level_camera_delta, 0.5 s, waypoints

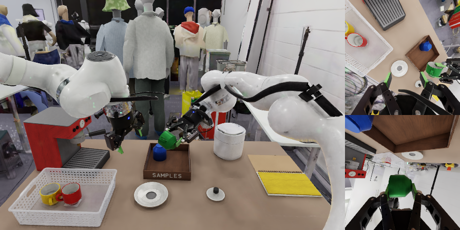R -1 450 773, -66 40 -63, 74 25 -62, 63. L -142 405 665, 10 94 34, 61 -32 72, 82. Camera 624, 1 40 92, 100 -1 0

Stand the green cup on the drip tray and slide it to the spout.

R492488476493483524460 L551482514509504499500
